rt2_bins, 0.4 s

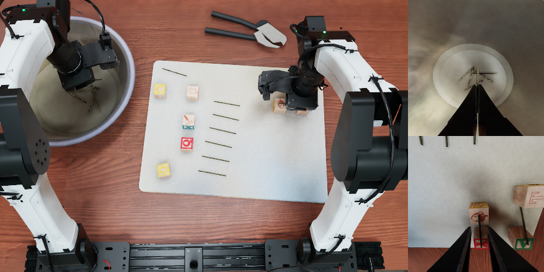R 364 -241 48, -3 1 -100, 99 -12 -3, 26. L 407 269 88, 6 -5 -100, -92 -38 -4, 4. Camera 16 -7 856, 31 -1 -95, -1 -100 1

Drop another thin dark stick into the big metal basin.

0 128 128 126 128 128 128 187 128 129 126 128 127 128 251
